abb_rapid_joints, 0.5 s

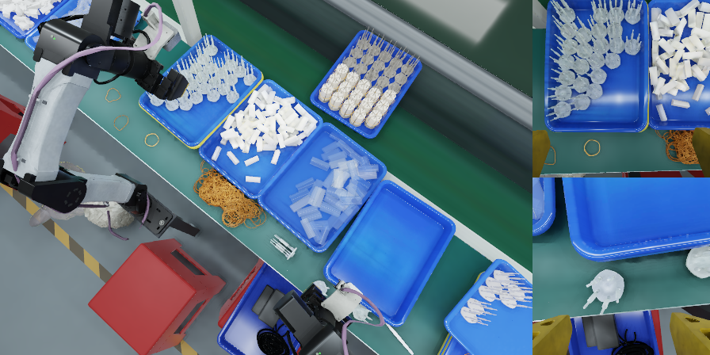R joints 80 84 58 -60 27 83, 119 -164 110, 45 -3 -89, -8 -100 0, 63. L joints 12 77 98 -83 7 11, 277 440 313, 48 -2 -88, -1 -100 1, 94. Camera 92 3 947, 21 16 -96, 62 -78 0
T_ROB_R: MoveAbsJ [79.6,84.4,58.0,-60.3,26.9,83.1], vmax, fine, tool0;
T_ROB_R: g_MoveTo 62.8;
T_ROB_L: MoveAbsJ [11.9,76.8,97.6,-82.7,6.6,10.8], vmax, fine, tool0;
T_ROB_L: g_MoveTo 94.4;

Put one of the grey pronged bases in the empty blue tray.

T_ROB_R: MoveAbsJ [81.6,87.6,59.9,-60.7,29.4,86.1], vmax, fine, tool0;
T_ROB_R: g_MoveTo 62.4;
